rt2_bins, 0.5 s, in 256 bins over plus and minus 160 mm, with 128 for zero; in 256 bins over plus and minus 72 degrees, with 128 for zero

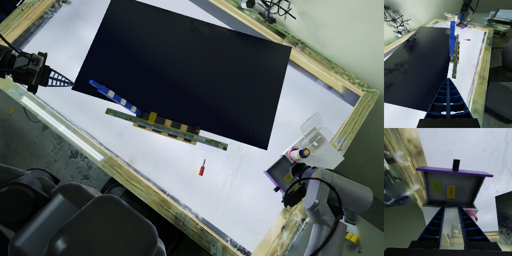R 508 -382 63, 18 -2 -98, 13 99 1, 29. L 271 396 186, 41 -75 -53, -88 -48 1, 0. Camera 249 -66 927, 18 9 -98, 60 -80 4

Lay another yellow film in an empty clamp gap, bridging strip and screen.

0 130 129 111 127 129 128 182 128 128 128 128 128 128 255
